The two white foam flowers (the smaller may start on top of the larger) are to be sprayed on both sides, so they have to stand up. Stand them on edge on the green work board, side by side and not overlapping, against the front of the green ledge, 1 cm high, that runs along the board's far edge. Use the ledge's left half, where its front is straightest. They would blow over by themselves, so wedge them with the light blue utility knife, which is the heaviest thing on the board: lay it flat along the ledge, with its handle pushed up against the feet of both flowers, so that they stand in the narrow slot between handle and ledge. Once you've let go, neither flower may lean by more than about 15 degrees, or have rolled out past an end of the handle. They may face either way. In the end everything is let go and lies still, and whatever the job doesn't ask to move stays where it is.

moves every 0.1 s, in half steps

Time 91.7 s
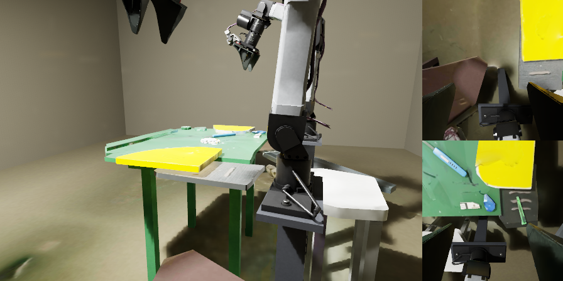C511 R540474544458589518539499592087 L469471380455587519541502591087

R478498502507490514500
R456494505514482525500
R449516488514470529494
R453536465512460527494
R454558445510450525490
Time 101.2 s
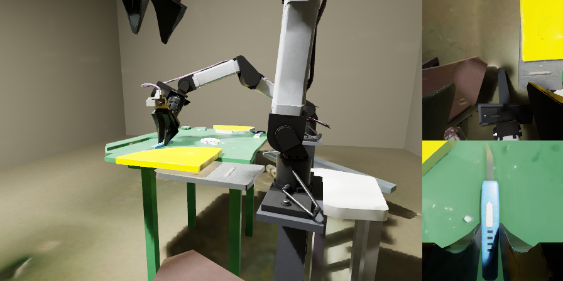C511 R455545469469564430409502541021 L469471380455587518541502591087

hold
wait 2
R500502502502502498526
R500502502502502498526
R500502504502502500522
R499502510
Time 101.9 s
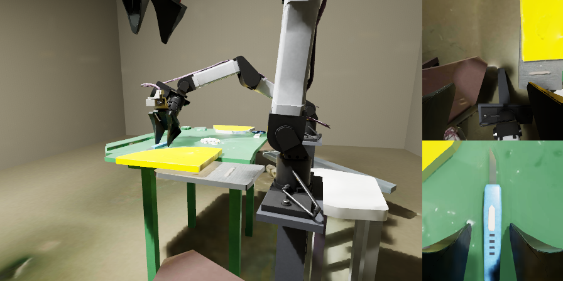C511 R455545468470564429408502540046 L469471380455587518541502591087

R499504512
R499504512
R501504512
R501478514502502502509
R503454516502502502509
R503424518502504504517
R500392520503508508512
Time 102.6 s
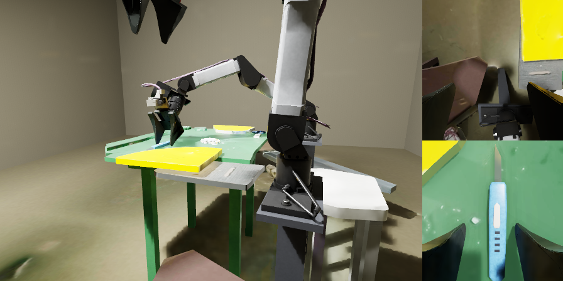C511 R457544468473566430409505540062 L469471380455587518541502591087

R489368519499516518500
R479342514496522528493
R485344509492532527493
R494366506488540521500
R504402506485552513500
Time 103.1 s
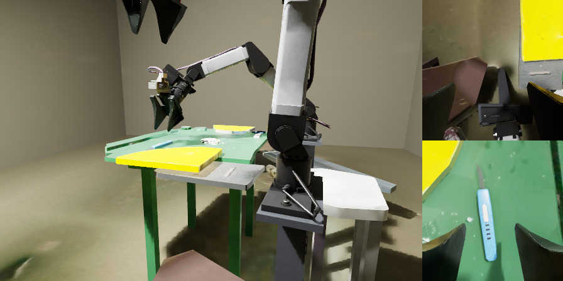C511 R454530471452560436417494556059 L469471380455587518541502591087

R511426509485560507500
R516438505482570505500
R518436503481576508500
R524440504481582509500
R525444508481588511500
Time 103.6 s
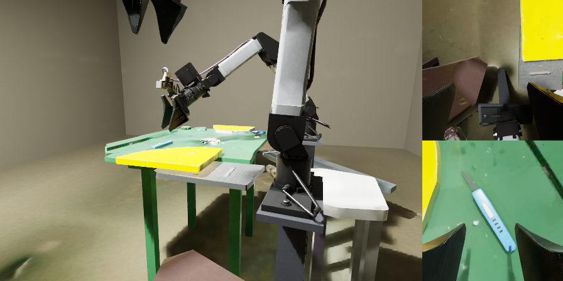C511 R459530471427554458448496586059 L469471380455587518541502591087

R525462512485592511500
R523476516487594513500
R521474518491594517500
R520466523494594521500
R511454515494590529500
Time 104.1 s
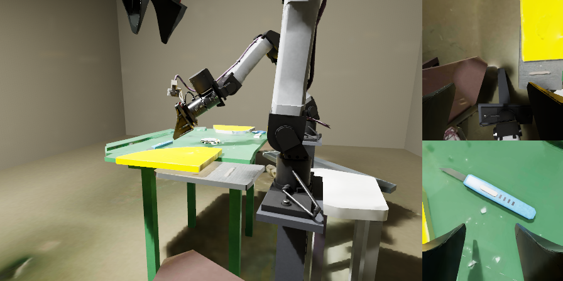C511 R466536469414552500497496600059 L469471380455587518541502591087

R507454510494588533500
R502474502496574528500
R494492494498564524500
R482500495498546520500
R472500496498534520500
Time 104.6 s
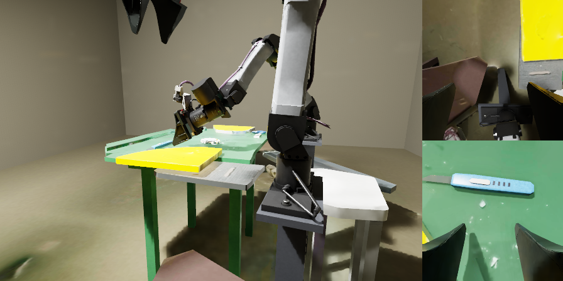C511 R469542466416544533534494594059 L469471380455587518541502591087

R472494502497522516500
R474488502497514514500
R480480500497508510500
R484480497497504508500
R486480495496502506500
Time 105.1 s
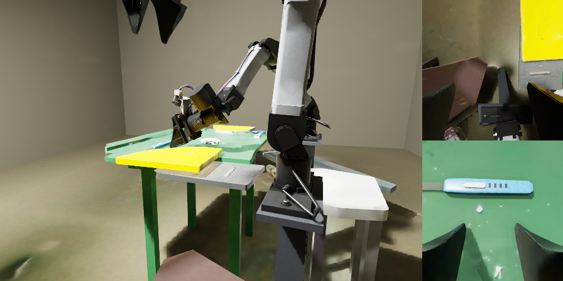C511 R467544467417540539540496591059 L469471380455587518541502591087

R486480495496502506500
R486480495496502506500
R486480495498502506500
R488480497
R490480497
R492482499
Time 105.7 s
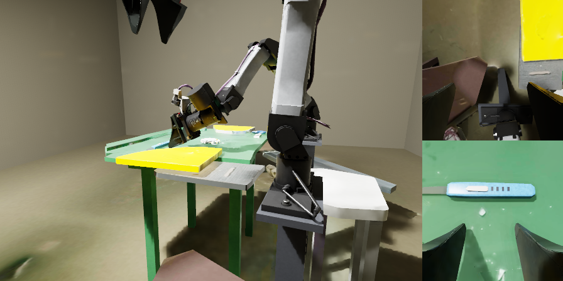C511 R466543467417539539541497591059 L469471380455587518541502591087

R496484498
R498490500
R500492500
R498492500
R498492498
R498492498
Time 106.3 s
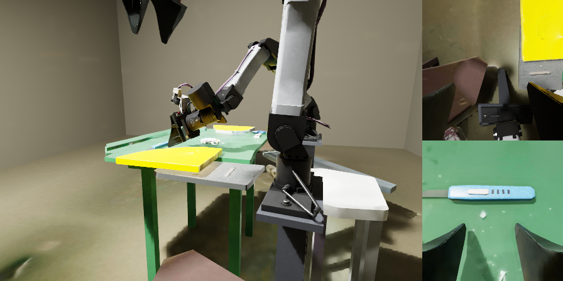C511 R465542467417539539542497591059 L469471380455587518541502591087

R500494500
R500496500
R500496500
R500496500
R500496500
R500496500
R500496500
hold
R500496500
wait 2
R494506502
R486514507
R477522512
R471528512500500496500
R467538519502500494500
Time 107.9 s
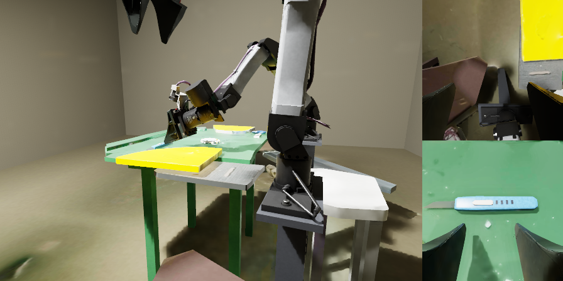C511 R461540467416537539542500591059 L469471380455587518541502591087

R469546520503498492500
R469548520503496490500
R465544519503494490500
R457540521503494490500
R452542524503494490500
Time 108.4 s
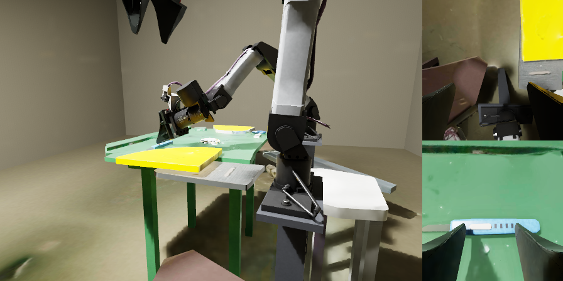C511 R454540471416537540543499590059 L469471380455587518541502591087

R448546526503494490500
R446548526503494490500
R446546526501494490500
R444542526501494492500
R454538522500496494500
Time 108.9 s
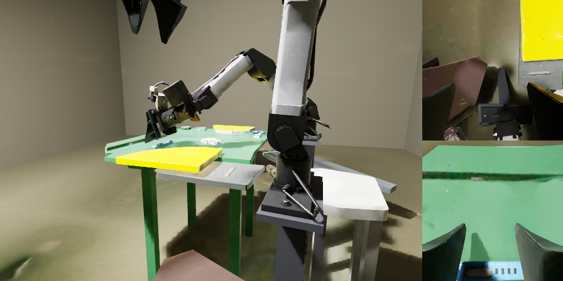C511 R442540476416537540542499591059 L469471380455587518541502591087

R465538517
R483542507502496494500
R492546503502496494500
R498548500501496492500
R498546500502496494500
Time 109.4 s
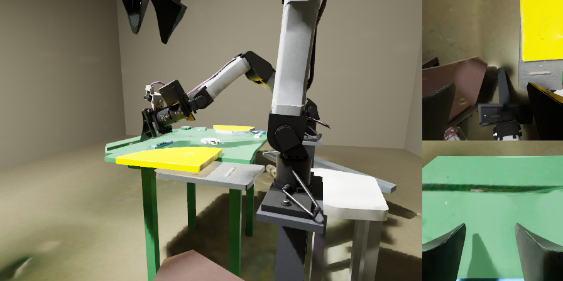C511 R439540478416537540543499590059 L469471380455587518541502591087

R498544500502496494500
R498544500502496494500
R500540502500496494500
R500524502
R500512504
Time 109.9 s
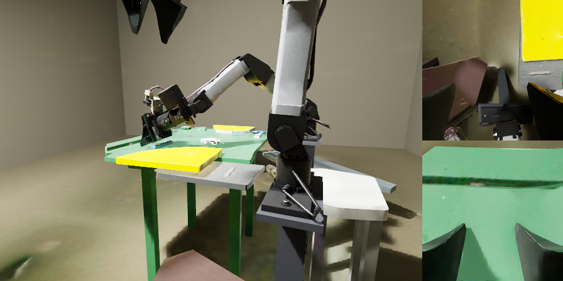C511 R438544478416538538541499591059 L469471380455587518541502591087

R502510504
R502510502
R504510502
R504510502
R504510502
R504510502
R504510502
R504510502
R504510502
R500484500500500502500
R498460498498500506500
R496448498499500508500
R494436498497500510500
R494422500497502512500
R494408500495502514500
R504404496495504514500
R515400493495506514500
R537396481495506514500
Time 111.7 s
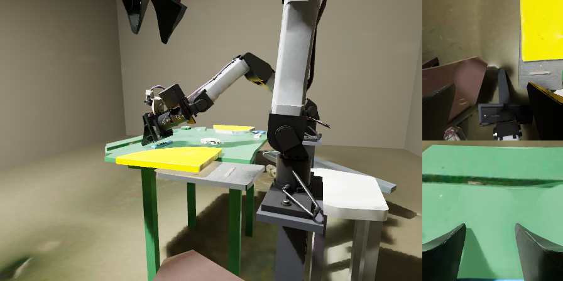C511 R440544479416539538541498591059 L469471380455587518541502591087

R552394474495508514500
R567400461495508514500
R576406450493506515500
R578424450495506512500
R577438452495504512500
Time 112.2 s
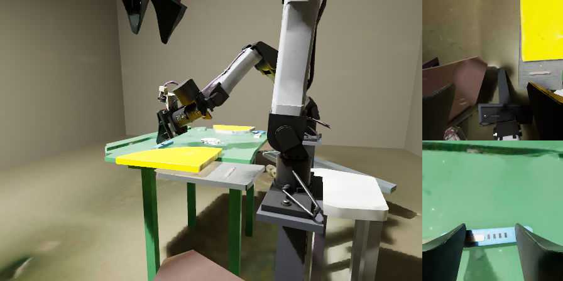C511 R456541472418541539541495591059 L469471380455587518541502591087

R557460462495504512500
R540476471495504512500
R521492484495504510500
R508492493495506510500
R502494496497506508500
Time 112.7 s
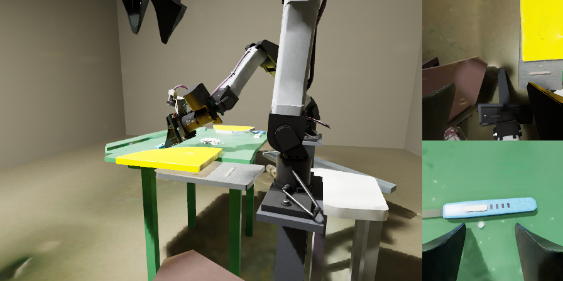C511 R462544469417540539541496591059 L469471380455587518541502591087

R504502498498504506500
R506502498
R508500497
R508500497
R508500497
R508500497
R508500497
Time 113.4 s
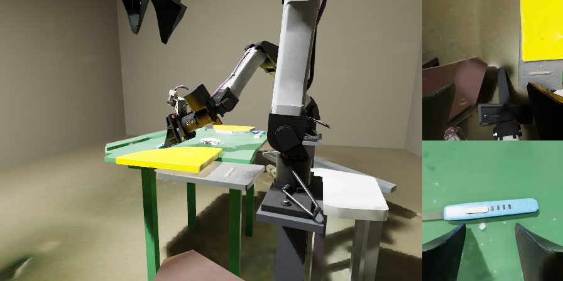C511 R461544469417539539542498591059 L469471380455587518541502591087

R508500497
R506500498
R504500498
hold
hold
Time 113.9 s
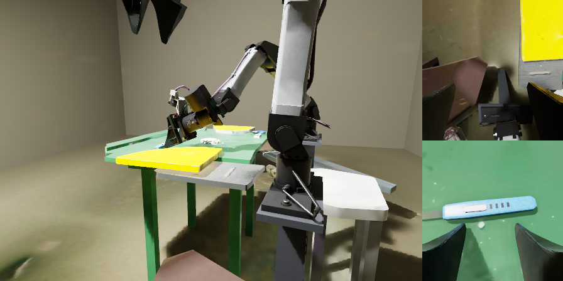C511 R462544469417538541543498590059 L469471380455587518541502591087

hold
R498504500
R494506500
R490510503
R486514505500500496500
R479512508
R473512510
R471512508
R467514513
R461512517
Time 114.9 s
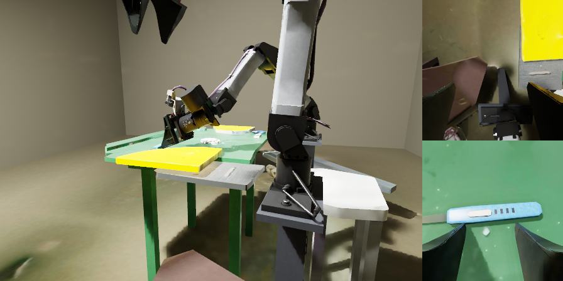C511 R459544468417538541544498590059 L469471380455587518541502591087

R459512521
R457512521502498494500
R457512521502498494500
R457512521
R458512523
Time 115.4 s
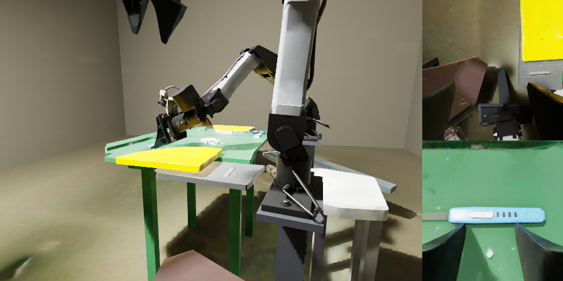C511 R453544470418538542545498589059 L469471380455587518541502591087

R458514523502498496500
R456514523
R458514523502498494500
R460514525502498494500
R460514525502498494500
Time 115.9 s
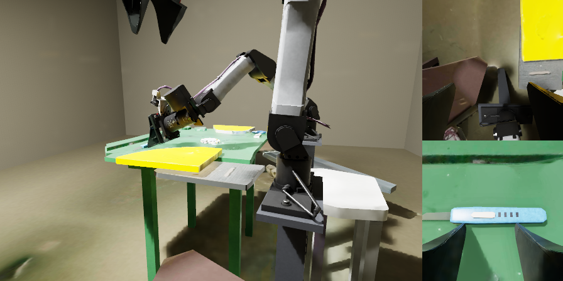C511 R446544472418538543546498589059 L469471380455587518541502591087

R460514525502498494500
R458514525
R458514525
R460512523500498498500
R462510523
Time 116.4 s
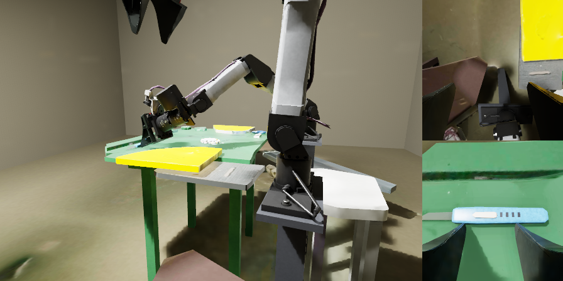C511 R439544474419538544547499588059 L469471380455587518541502591087

R473510518
R481510517
R487510515
R487510515
R487510515
R487510515
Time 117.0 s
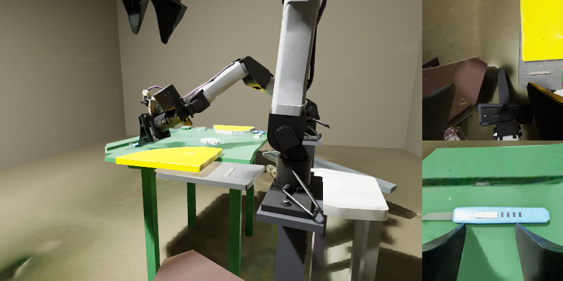C511 R437544475418538543547499588059 L469471380455587518541502591087

R491510515
R497510510
R498510506
R498510506
R500510506
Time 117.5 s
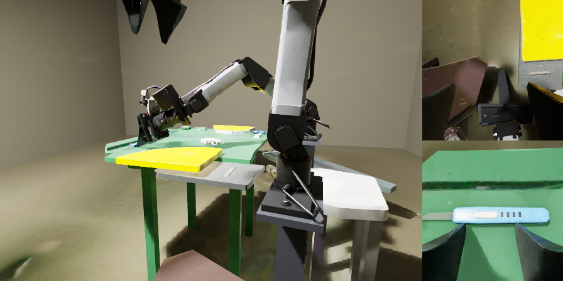C511 R436544476418539542546499589059 L469471380455587518541502591087

R502510506
R502510506
R502510506
R502510506
R502510504
R502508504
R502508504
R502508504
R502508504
R498510504
R494514506502498496500
R488512507
R485512507
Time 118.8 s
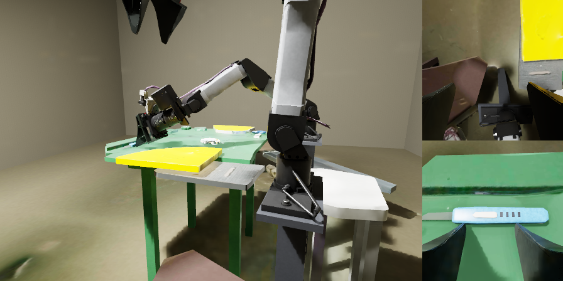C511 R434544477418538543546499589059 L469471380455587518541502591087

R484510505502498500500
R486508503
R494512498
R498512496
R502512496
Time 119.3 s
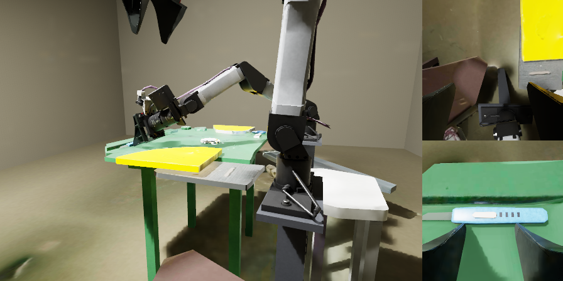C511 R432544478418537543546498589059 L469471380455587518541502591087

R504512494
R504512494
R504512496
R504512494
R504512494
R504512494
R504512494
R504512494
R504512494
R504512494
R508486493498500500500
R509460491498500502500
R522426476490498503500
R531390460484496505500
R559370457475490494506
R575352458467488486506
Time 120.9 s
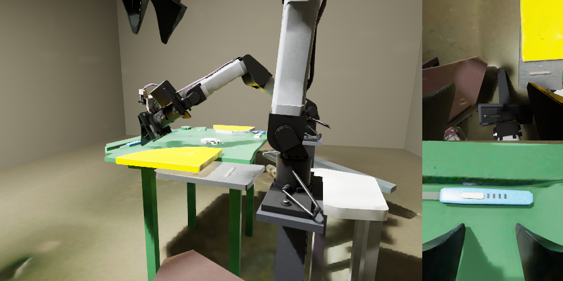C511 R441544479425552541543491590062 L469471380455587518541502591087

R592354471458488475507
R591356481450492474500
R590370493448496470505
R589388505449500466500
R581390506449500468512
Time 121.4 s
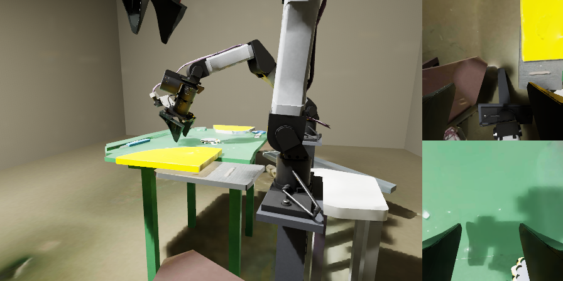C511 R472542485463589526535487593071 L469471380455587518541502591087

R572380499450500474510
R562384497454500477506
R558398500458500477500
R544426499464500479500
R536460497468498478500
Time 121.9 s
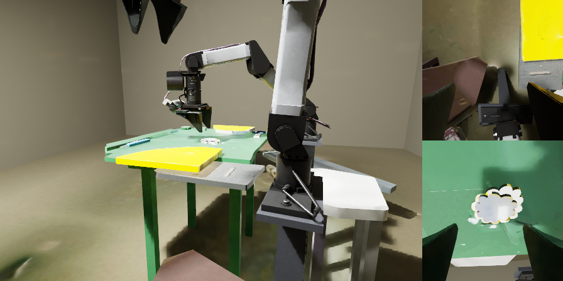C511 R493536492504600505536494593079 L469471380455587518541502591087

R524490494477498484500
R517502491481498485500
R503486488488498497500
R489474489492500507500
R475462488495500516500
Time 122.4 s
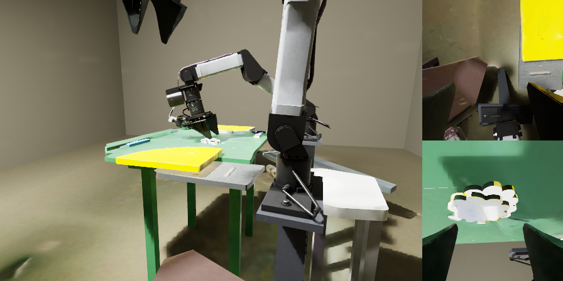C511 R501543493525597495535495593079 L469471380455587518541502591087

R471454488498500520500
R469454488498500522500
R471456490500500520500
R471456490500500520500
R469456490500500522500
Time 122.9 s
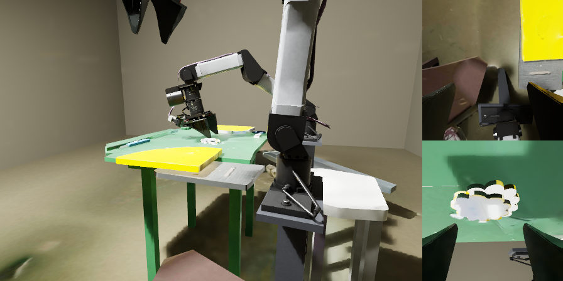C511 R500542493524597494535497594079 L469471380455587518541502591087

R475460492501500518500
R481462491501502516500
R484464495501502514500
R488472497501502512500
R494482496500502506500
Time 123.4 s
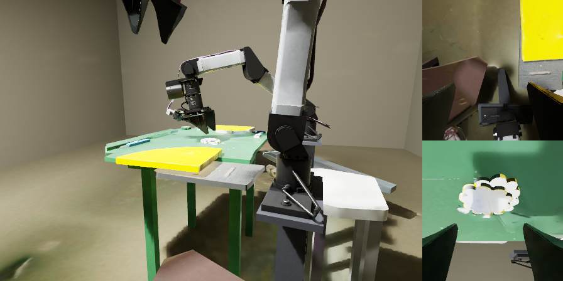C511 R498538493517598494536500593079 L469471380455587518541502591087

R498494498
hold
R504504498
R504504500
R504504498
R504504498
R502504500
R502504500
R502504502
R500504500
R500504500
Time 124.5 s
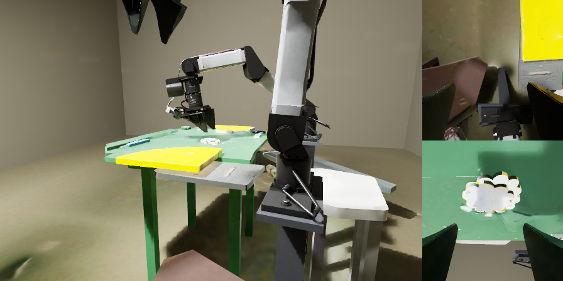C511 R497537492516599494536500593079 L469471380455587518541502591087

R494518498500500502490
R490534497500502504490
R496542496500502502494
R514546497502502494500
R518538497501502492500
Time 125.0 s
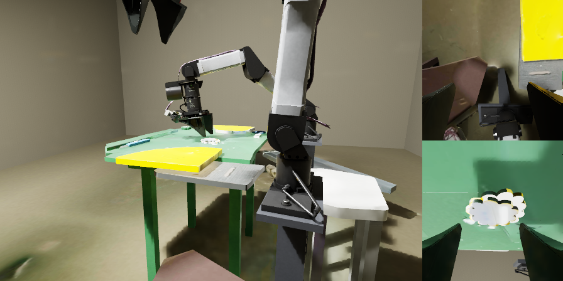C511 R495542492513599494537501593070 L469471380455587518541502591087

R516534499500500494500
R514530499500500494500
R518528501499500492500
R514520501502500494500
R514518501502500494500
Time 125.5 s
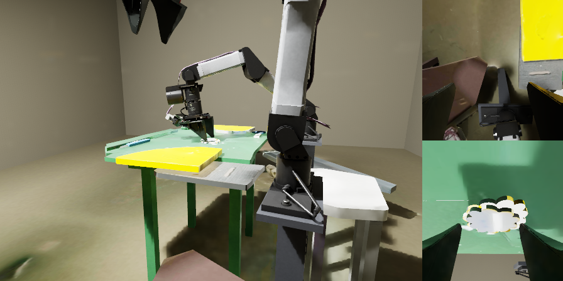C511 R496545492514599494537500593070 L469471380455587518541502591087

R512516501
R512516501
R512516501
R508512499
R504508500
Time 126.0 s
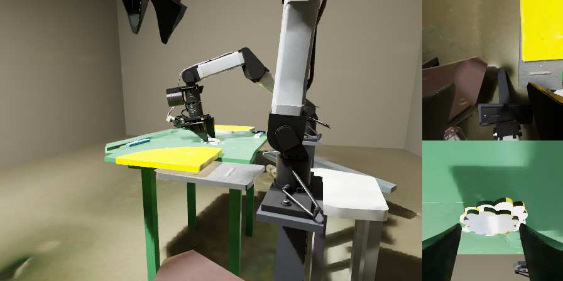C511 R498546492516599494537500593070 L469471380455587518541502591087

R502506500
R502504500
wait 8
R500504502
R500506502
R500506502
R500506502
R500506502
R500506502
R500506502
R500504502
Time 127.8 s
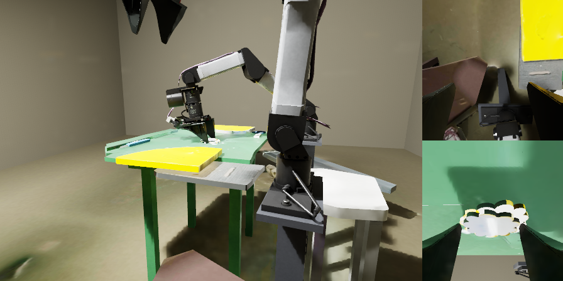C511 R498547492516599494537500593070 L469471380455587518541502591087

hold
hold
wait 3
R500502502500500500484
R500502502500500500484
R500502502500500500490
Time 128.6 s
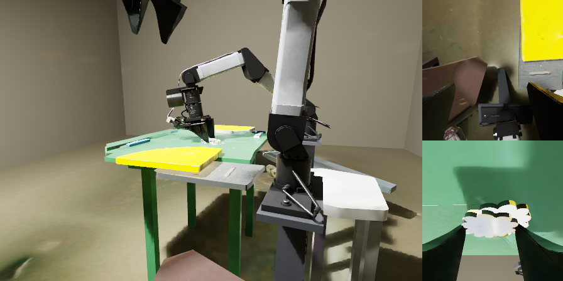C511 R498547492516599494537500593059 L469471380455587518541502591087

R500502502500500500495
R502502502500500500495
R502502502500500500495
R502502500500500500505
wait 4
R490484507504502506500
R481466511507504514500
R477438514516504527500
R473410514523506540500
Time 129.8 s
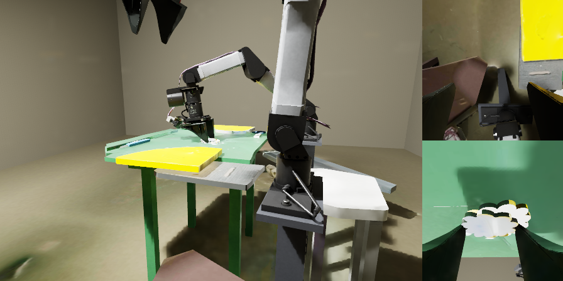C511 R497546492512599496538499592059 L469471380455587518541502591087

R461384513532506554500
R458366503535506560500
R435386491535504562500
R423414488534506558500
R411438489536506555500
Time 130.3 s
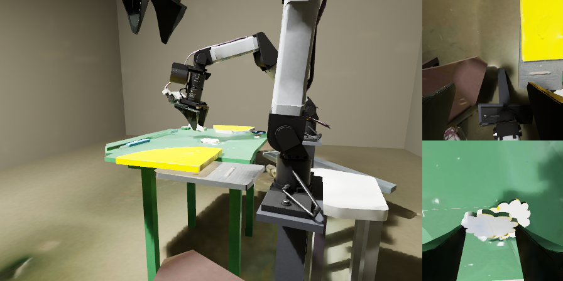C511 R483533490475595516539495592059 L469471380455587518541502591087

R407440489536506555500
R403438487536506555500
R401438486536506555500
R396442484538504555500
R396442484538504555500
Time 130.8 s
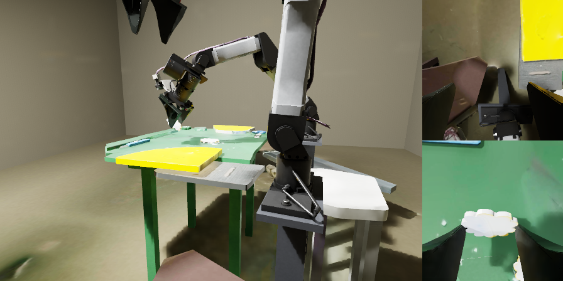C511 R462529485442574534542492591059 L469471380455587518541502591087

R398436484540502553500
R402432483542500551500
R404430483542500549500
R412434483544500547500
R420452482543498539500
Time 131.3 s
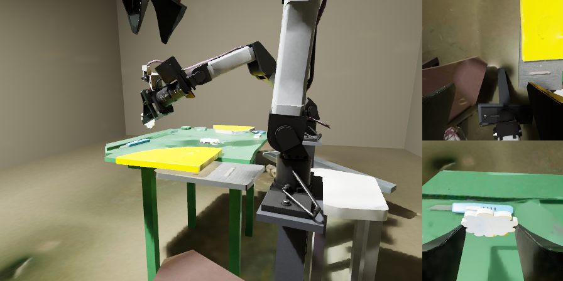C511 R439523479419538544544490589059 L469471380455587518541502591087

R431472483542498529500
R437504487535500517500
R437526489529500512500
R447526492519500509500
R456520497511500507500
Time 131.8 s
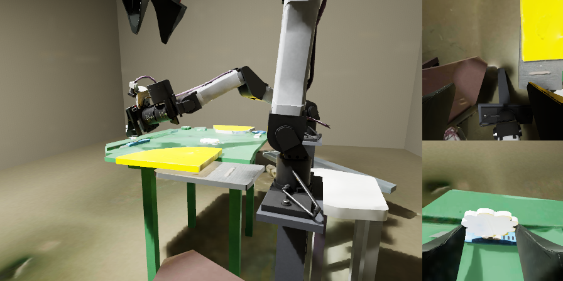C511 R426535476415521548543478587059 L469471380455587518541502591087

R466492501505502510500
R474474502501502510500
R486474501500500506500
R492474501
R494474500
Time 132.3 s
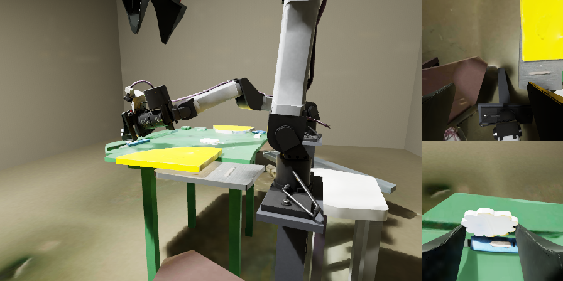C511 R423536475414518548544477587059 L469471380455587518541502591087

R494474500
R494474500
R494474500
R496474498
R496478500
R498484500
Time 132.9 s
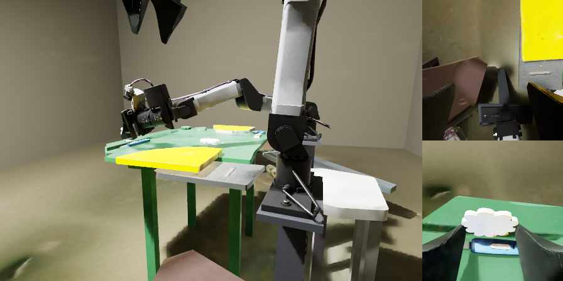C511 R423535475414518548544477587059 L469471380455587518541502591087

R498486500
R498488500
R498488500
R498494500
hold
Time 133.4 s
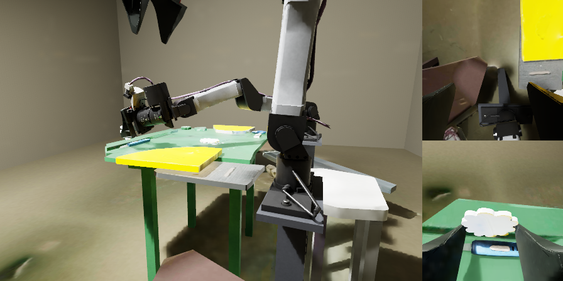C511 R422533475414517548544478587059 L469471380455587518541502591087

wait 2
R500504502
R500504502
R500508500500502502500
R500512500
R500518500
R500526500
